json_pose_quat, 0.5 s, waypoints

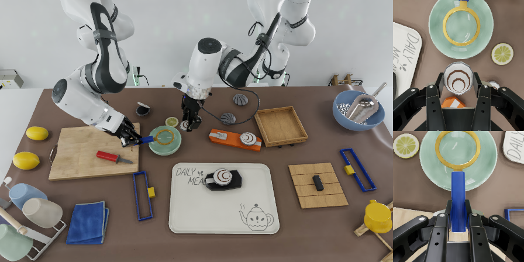R 502 -242 86, -9 49 -87, 98 21 1, 20. L 458 -54 118, 8 -21 -97, -95 -30 -2, 51. Camera 1044 -44 891, -58 3 -81, 3 100 1
{"right": {"position": [0.502, -0.242, 0.086], "rotation": [0.195, -0.608, -0.751, -0.166], "gripper": 0.020}, "left": {"position": [0.458, -0.054, 0.118], "rotation": [0.059, 0.799, -0.590, 0.096], "gripper": 0.051}}

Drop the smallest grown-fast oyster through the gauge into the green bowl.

{"right": {"rotation": [0.195, -0.608, -0.752, -0.165], "gripper": 0.000}, "left": {"position": [0.478, -0.122, 0.116], "rotation": [0.050, 0.871, -0.481, 0.091], "gripper": 0.010}}
